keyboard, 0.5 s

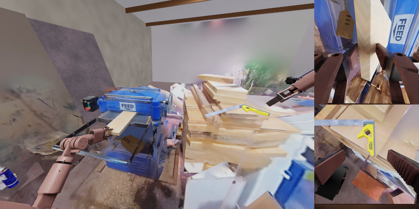R 541 190 462, -16 85 51, 93 -5 37, 81. L -362 517 681, 21 45 87, 10 -89 44, 36. Base. Camera 1366, 0 39 92, 100 1 0

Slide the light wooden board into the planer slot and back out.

L> a7 r1 s27 x36
